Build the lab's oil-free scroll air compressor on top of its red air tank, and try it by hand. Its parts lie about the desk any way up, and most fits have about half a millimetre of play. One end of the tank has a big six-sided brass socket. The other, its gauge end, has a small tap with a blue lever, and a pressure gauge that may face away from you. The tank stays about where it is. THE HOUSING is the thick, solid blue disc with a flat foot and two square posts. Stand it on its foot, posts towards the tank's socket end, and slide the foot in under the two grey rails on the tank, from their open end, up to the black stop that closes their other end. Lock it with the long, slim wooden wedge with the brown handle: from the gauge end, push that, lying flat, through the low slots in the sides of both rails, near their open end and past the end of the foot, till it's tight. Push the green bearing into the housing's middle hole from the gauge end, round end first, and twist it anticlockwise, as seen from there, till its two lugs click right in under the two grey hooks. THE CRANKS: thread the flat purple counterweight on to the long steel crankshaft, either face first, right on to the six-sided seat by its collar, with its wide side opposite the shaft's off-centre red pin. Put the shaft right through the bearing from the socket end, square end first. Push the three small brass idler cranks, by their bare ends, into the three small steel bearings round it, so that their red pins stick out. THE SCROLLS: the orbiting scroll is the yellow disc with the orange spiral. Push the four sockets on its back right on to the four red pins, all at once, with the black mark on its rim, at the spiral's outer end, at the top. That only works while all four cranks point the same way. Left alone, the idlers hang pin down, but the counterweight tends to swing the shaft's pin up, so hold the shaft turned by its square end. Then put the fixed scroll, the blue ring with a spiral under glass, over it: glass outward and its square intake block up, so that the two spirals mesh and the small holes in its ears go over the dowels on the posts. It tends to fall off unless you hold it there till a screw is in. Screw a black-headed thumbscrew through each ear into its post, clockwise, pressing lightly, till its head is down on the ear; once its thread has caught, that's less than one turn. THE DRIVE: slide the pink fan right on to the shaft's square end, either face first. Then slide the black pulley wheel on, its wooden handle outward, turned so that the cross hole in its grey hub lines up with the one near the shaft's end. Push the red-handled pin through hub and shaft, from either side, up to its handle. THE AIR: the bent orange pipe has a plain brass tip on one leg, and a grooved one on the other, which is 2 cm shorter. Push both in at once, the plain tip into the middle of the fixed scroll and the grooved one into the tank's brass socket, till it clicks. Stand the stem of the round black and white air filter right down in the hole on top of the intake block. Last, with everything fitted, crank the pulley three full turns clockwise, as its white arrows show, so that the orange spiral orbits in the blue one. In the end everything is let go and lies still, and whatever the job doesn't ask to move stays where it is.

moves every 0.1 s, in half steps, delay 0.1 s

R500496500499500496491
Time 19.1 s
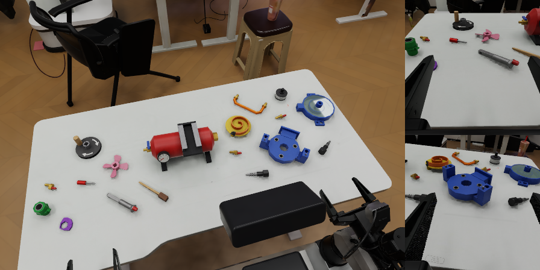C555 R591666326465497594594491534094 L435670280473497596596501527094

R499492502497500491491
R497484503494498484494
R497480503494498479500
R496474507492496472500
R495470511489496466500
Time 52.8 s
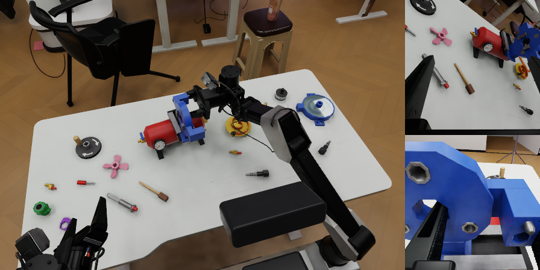C555 R478657383408497462462500592067 L438638301485529595571436531094

R506502495 L507484548491498481500
R506502495 L508484557488494471500
R506502495 L510486551490498478500
R506502495 L509492553489498480500
R506502495 L513494560489494474500
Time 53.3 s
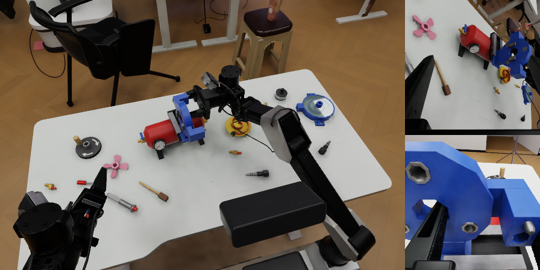C555 R478657383408497462462500592067 L440635312488539591556427539094

R506502495 L513494556489496480500
R506502495 L513504556487496480500
R506502495 L515504563487492473500
R506502495 L515504556489494480500
R506502495 L516512557487494481500
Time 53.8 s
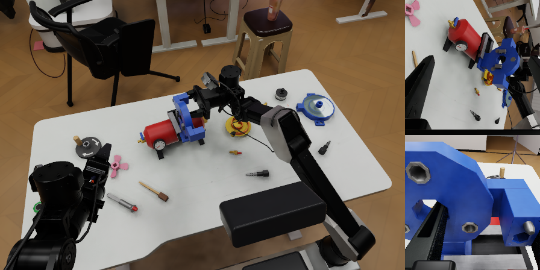C555 R478657383408497462462500592067 L443635325492548587539421547094

R506502495 L519514562486492477500
R506502495 L518514560489494480500
R506502495 L520524560487492481500
R506502495 L524526561485490479500
R506502495 L524524559487492481500
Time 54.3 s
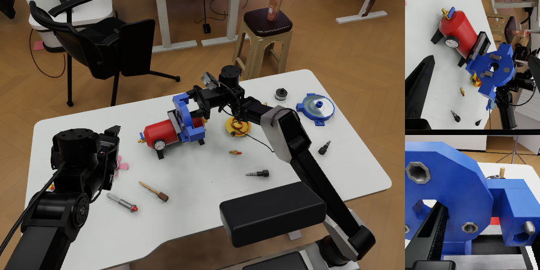C555 R478657383408497462462500592067 L447638340496558581518421558094

R506502495 L525534557487490481500
R506502495 L526536560485488481500
R506502495 L527536556486490483500
R506502495 L527542556486490483500
R506502495 L528546552485488481500
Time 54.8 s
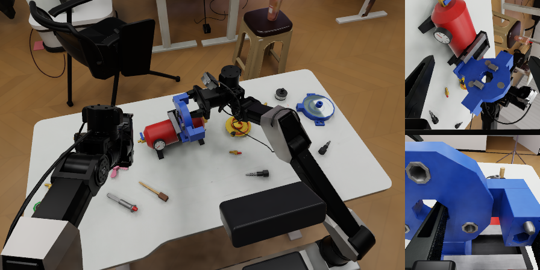C555 R478657383408497462462500592067 L453646353498568574499426568094

R506502495 L530548553484488483500
R506502495 L531554551484488485500
R506502495 L533556550486488485500
R506502495 L532558547486488485500
R506502495 L522540530490492491500
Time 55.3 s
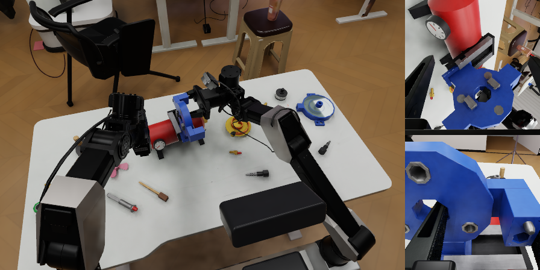C555 R478657383408497462462500592067 L460658365501576565480437575094

R506502495 L521540527490492491500
R506502495 L526548531489488488500
R506502495 L531558536489488488500
R506502495 L522550523490492493500
R506502495 L516540517491494495500
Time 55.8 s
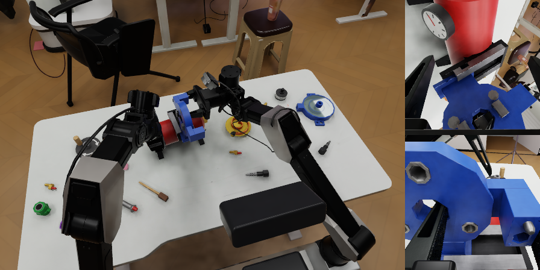C555 R478657383408497462462500592067 L465670372502582558469446578094

R506502495 L514532517493494494500
R506502495 L515532519495494494500
R506502495 L514534515495496496500
R506502495 L512522510
R506502495 L506516508498498499500
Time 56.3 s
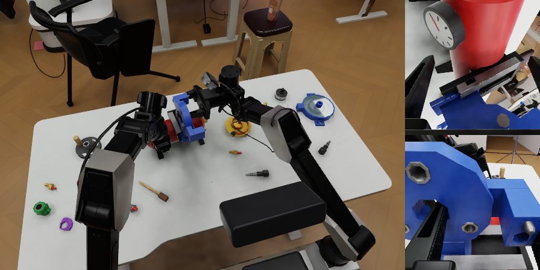C555 R478657383408497462462500592067 L467676375502584554463450579094

R506502495 L503514509
R506502495 L503516511
R506502495 L503516509
R506502495 L503514509
R506502495 L503512509
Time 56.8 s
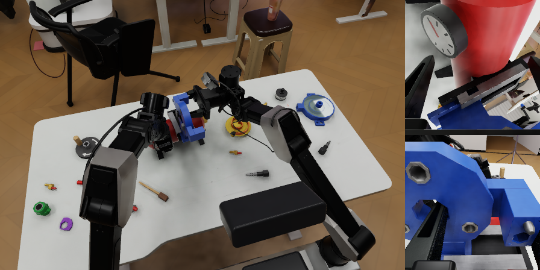C555 R478657383408497462462500592067 L468679377502584554463450578094

R506502495 L502510507
R506502495 L501504504
R506502495 L501500502
R506502495
R506502495
R506502495
R506502495
R506502495
R504502493 L503516511500502500500
R504502493502494501490 L504526520
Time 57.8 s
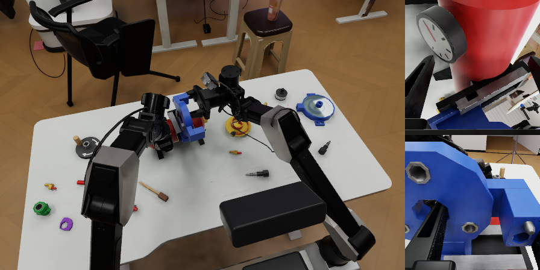C555 R478657383408497462462500592067 L468680378502584554463450578094

R504502493502492501490 L504534520498504499500
R502502492502492501490 L504530516
R502500494502494501490 L500516513
R502500494502494501490 L499512510
R502502494502494501490 L500512508
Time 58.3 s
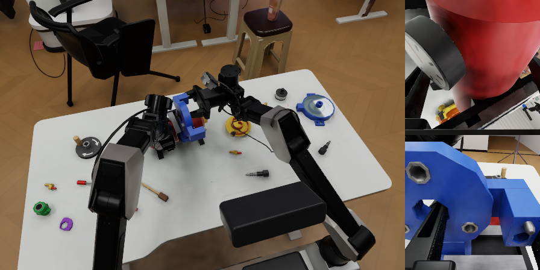C555 R478657383408497460460499592067 L469686382503584554464451579094

R502500494501494502490 L500514508
R501500496 L500514508
R500500494504494501490 L499514510
R500500494504494501490 L500510508
R499500496 L499506504
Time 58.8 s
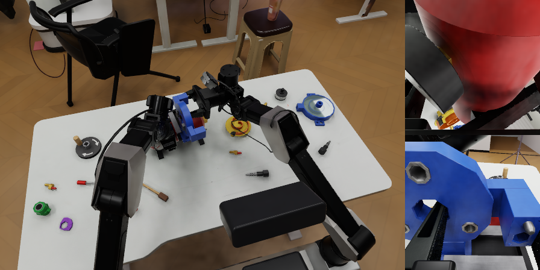C555 R478657383409497458458499591067 L470689384503584554464451579094

R499500496
R501500496
hold
hold
R501498496
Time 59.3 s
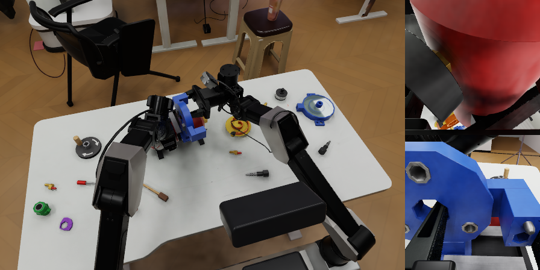C555 R478657383409497458458499591067 L470690384503584554464451579094

hold
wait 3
L500500500502500501460
L498500499500500500460
L499502498500500500460
L500500500500500500460
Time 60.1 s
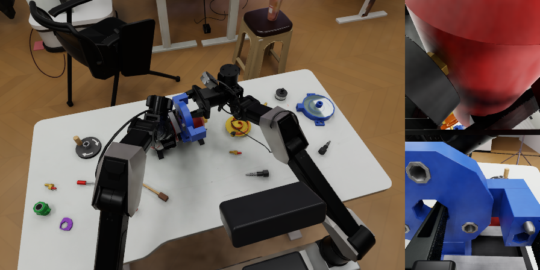C555 R478657383409497458458499591067 L470690385504584555464450579084

L500500500500500500460
L500500500
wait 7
R502500494 L501500498
R502500492502500501490 L501500496500502500490
R506500487502502501490 L505500491
R507500483 L508500488500506500490
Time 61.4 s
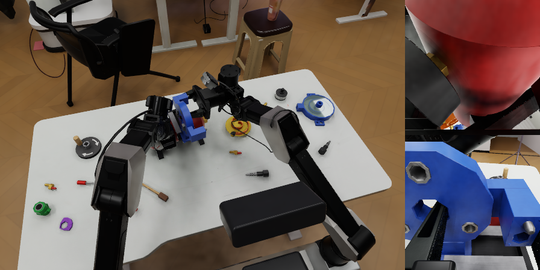C555 R478657383409497459459499591067 L470690385505583555464450579084

R509500478502502501490 L507500483498506501490
R510500474500502500490 L508500479498508501490
R507500477 L505500483
R505500476502498501490 L504500480
R505500475502500501490 L506500479497506503490
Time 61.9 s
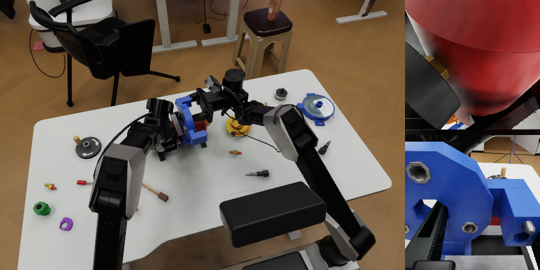C555 R480657380407497464464499593067 L472690383508583556467449580084

R503500476 L504500480497506503490
R504500474502500501490 L502500480497506503490
R504500472502502501490 L504500478497508503490
R503500476 L502500480497506503490
R501500475500498500490 L502500480497506503490
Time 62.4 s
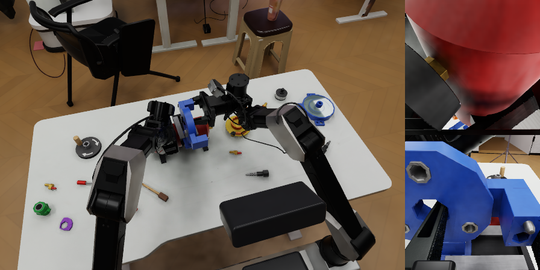C555 R482657377405497468468499595067 L474690380510583555471449581084

R502500471500500500490 L505500476497506503490
R501500475 L502500480497506503490
R504500474501500498490 L502500478497506503490
R504500474502502499490 L505500476498508501490
R503500476 L504500480497506503490
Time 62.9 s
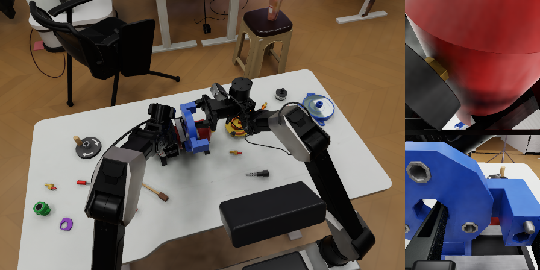C555 R484657374404497472472499596067 L475690377512583555474449582084

R501500477500500500490 L502500480497504503490
R503500476 L504500480497506503490
R503500476500500500490 L502500480497506503490
R503500476 L504500480496506501490
R503502476501500498490 L504500478496506501490
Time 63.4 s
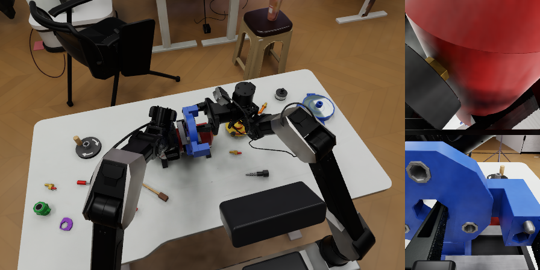C555 R485657372403496474475499597067 L477690375514583555477449583084

R501502475 L502500480497506503490
R501500477500498500490 L499500481
R499500483 L498500485
R496502486 L497500489
R495500488 L497500491
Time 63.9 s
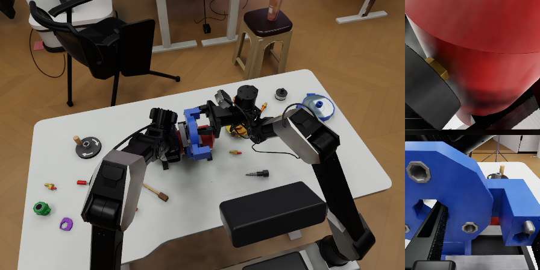C555 R486657370403496477477499597067 L478690373515583555479449583084

R495500488 L497500491
R495502488 L497500489
R495500488 L497500491
R495500488 L497500491
R495500488 L497500491
R493504489499496498490 L497500489
R490506493497494495490 L497500489
R488506497499494498490 L497500491
R487506500 L497500491
R488506507 L497500491
R486504512 L497500489
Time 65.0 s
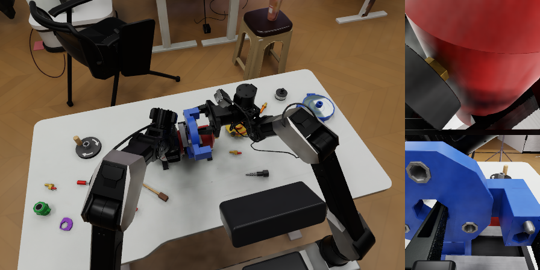C555 R486657370404497472472499596067 L478690373515583555479449583084

R486504511 L497500491
R500500500500500500490 L497500489
R500500500 L499500489
L498500491
R497502503 L498500491
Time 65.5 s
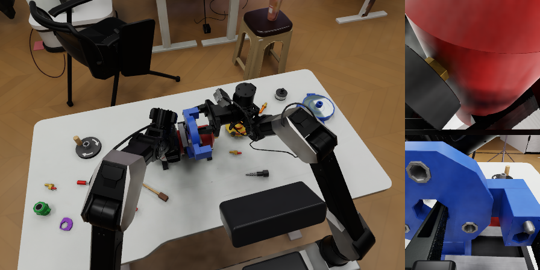C555 R486657370404497471471499596067 L478690373514583555478449583084

R497502503 L499500489
R496502501499504498490 L499500489
R495504496499510498490 L499500489
R494502498499508498490 L498500491
R493502502 L498500491
R491502503 L499500489
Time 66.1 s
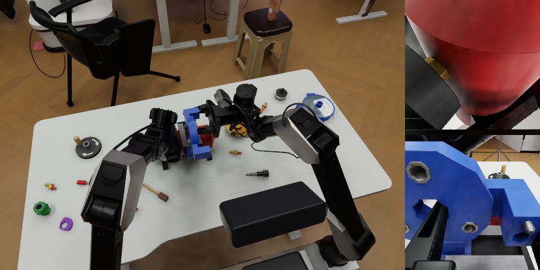C555 R486657370403497475475499597067 L478690373514583555478449583084

R491504508 L499500489
R490502514 L498500491
R490502518 L498500491
R492500514 L499500489
R492500514 L499500489
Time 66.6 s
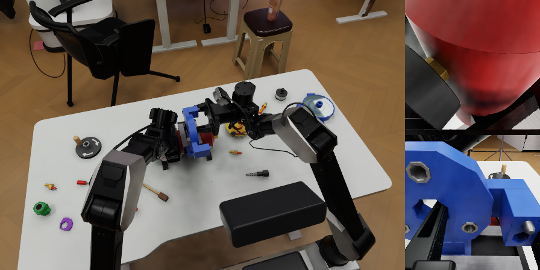C555 R485657371404497473473499596067 L478690373514583555478449583084

R491502516 L498500491
R489502516 L497500491
R490502518 L499500489
R490502518 L499500489
R490500518 L498500491
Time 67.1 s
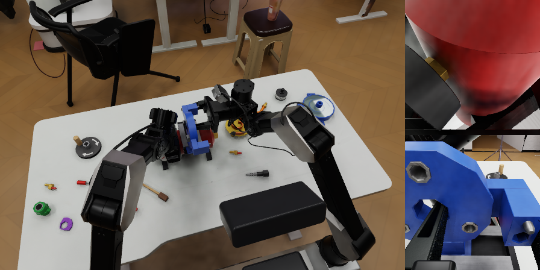C555 R484657374404497474474499596067 L478690373514583555478449583084

R489502517 L498500491
R489502517 L499500489
R489502516 L499500489
R489502516 L498500491
R489502516 L498500491
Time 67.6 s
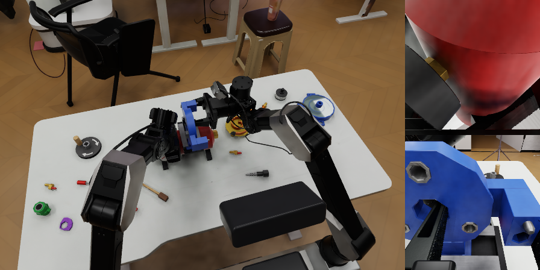C555 R483657378404497474474499596067 L478690373514583555478449583084

R490502514 L499500489
R489502516 L499500489
R489502517 L498500491
R489502516 L497500491
R490502514 L499500489
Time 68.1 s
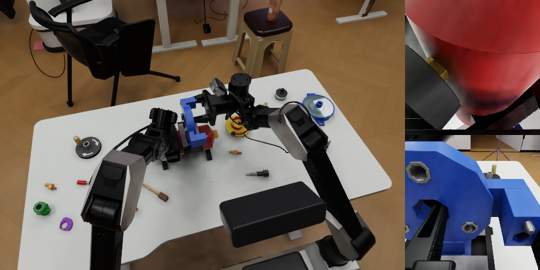C555 R483657381404497474474499597067 L478690373514583555478449583084

R489502516 L499500489
R489502516 L499500489
R490502512 L498500491
R491502510 L498500491
R491502508 L499500489
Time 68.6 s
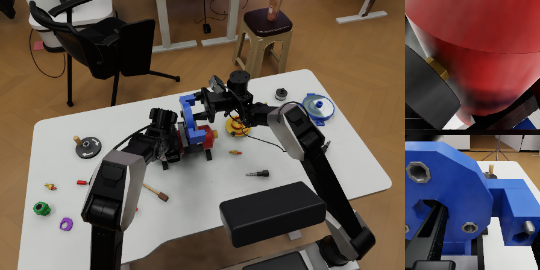C555 R482657383404497474474499597067 L478690373514583555478449583084

R491502508 L499500489
R491502508 L498500491
R491502510 L498500491
R491502510 L499500489
R491502508 L499500489
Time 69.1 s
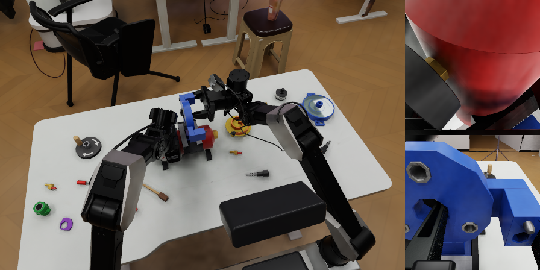C555 R482657385404497473473499596067 L478690373514583555478449583084

R492502506 L499500489
R500500500500500500490 L498500491
L498500491
L499500489
L499500489
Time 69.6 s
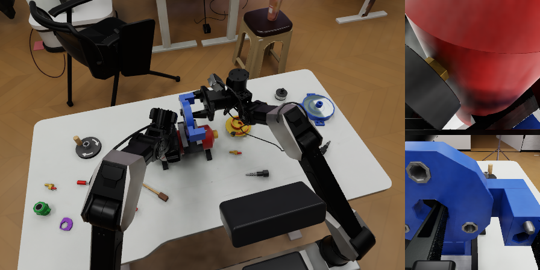C555 R481657385404497473473500596067 L478690373514583555478449583084

R499502502500502500519 L499500496498502501514
R499502502500502500519 L498500499500500500511
R499502502498500499516 L501500498500500500510
R495504496 L501498504
R493502494 L503498505
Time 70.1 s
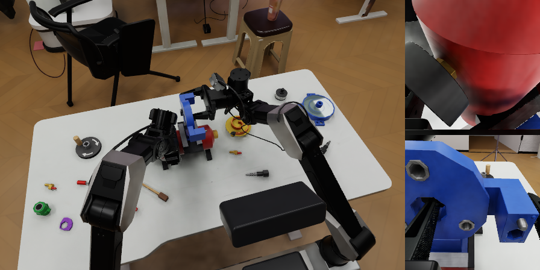C555 R482657386404497474474498597084 L477690372514584553480450584094

R495504494 L503498505
R497502497 L503498505
R497502497 L501498504
hold
hold
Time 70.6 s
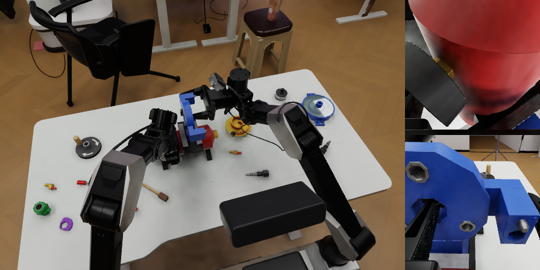C555 R482657385404497474474499596084 L477690372514583554479449584094

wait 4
R514498502 L500488494
R527500506 L498476487
R550502513 L493454473
R572496524 L491438462
R554494520 L493456473
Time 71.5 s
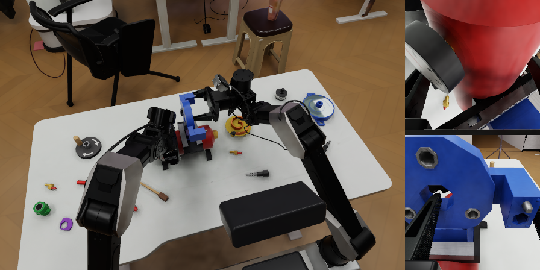C555 R489658386404497472472501596084 L476683368514583554479449584094

R551468505504508501500 L499444462503502497500
R556444485508510502500 L503430442501506496500
R542422471509514505500 L505430426499510498500
R522420469508518507500 L505440428500512500500
R504430459505516506500 L506466425495512503500
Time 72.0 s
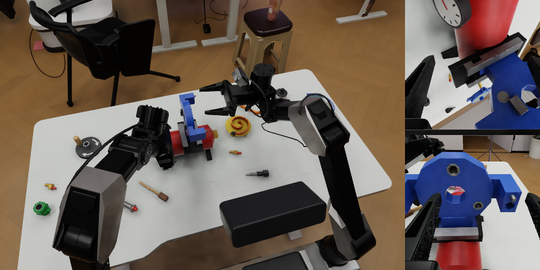C555 R499646384402496483483496598084 L476668356518582555481448584094

R498458466503508503500 L504486451493508502500
R496462463503510503500 L505490449493510504500
R495452459501516504500 L502490436492512506500
R494442444501516504500 L506488418490514505500
R495452455505508506500 L504488445495510503500
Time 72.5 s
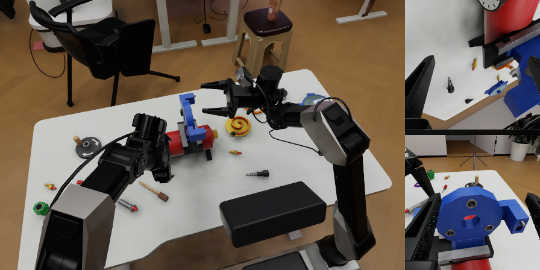C555 R497636375400494495495496600084 L477665341519586547490454588094

R495464455501512504500 L503496447493510504500
R493472452494520505500 L501502434489512507500
R491466431494520505500 L502502417488516507500
R495466446501510504500 L501496446493512504500
R496484451497510503500 L501500446492510506500
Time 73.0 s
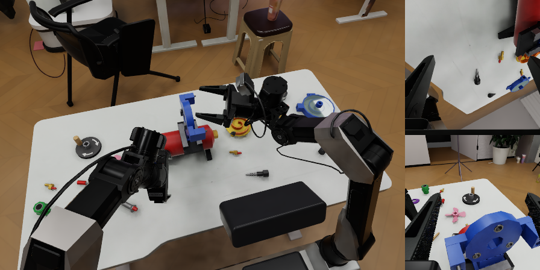C555 R495629365401491508508497600084 L477665328520590540499460591094

R495502453489518501500 L501506434489514507500
R488508434487518500500 L500506416488518507500
R493496448495510503500 L499500446493510504500
R495514455494510498500 L499504448492512506500
R494534458489516495500 L497508434489516509500
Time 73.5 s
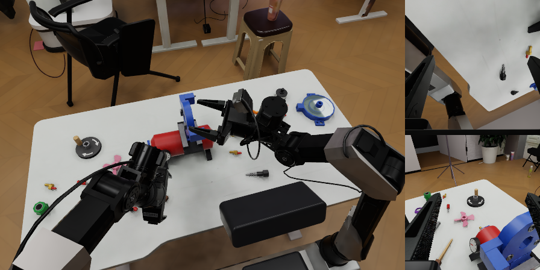C555 R493629355403491524524505597084 L477666314519593531510467594094

R486550442485516494500 L495510417485518510500
R490528457490508497500 L497504447492512506500
R491534462493506496500 L495506448492514506500
R491546466492510491500 L492510435489518509500
R487564452489510488500 L488512419486520512500
